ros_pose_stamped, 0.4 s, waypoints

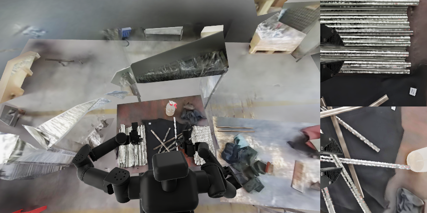R 306 -148 92, 47 18 -86, 12 -98 -14, 26. L 312 213 96, 9 1 -100, 6 -100 0, 28. Camera 61 35 1336, 42 -2 -91, -6 -100 0
right_pose: {position: {x: 0.3056, y: -0.1479, z: 0.0917}, orientation: {x: -0.964, y: -0.043, z: -0.248, w: 0.084}}
right_gripper: {position: 0.0262}
left_pose: {position: {x: 0.3119, y: 0.2132, z: 0.0958}, orientation: {x: -0.999, y: -0.030, z: -0.043, w: 0.002}}
left_gripper: {position: 0.0275}

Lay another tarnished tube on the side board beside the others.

right_pose: {position: {x: 0.2815, y: -0.0091, z: 0.0993}, orientation: {x: -0.914, y: -0.290, z: -0.256, w: 0.119}}
right_gripper: {position: 0.0273}
left_pose: {position: {x: 0.3120, y: 0.2132, z: 0.0958}, orientation: {x: -0.999, y: -0.030, z: -0.042, w: 0.002}}
left_gripper: {position: 0.0273}
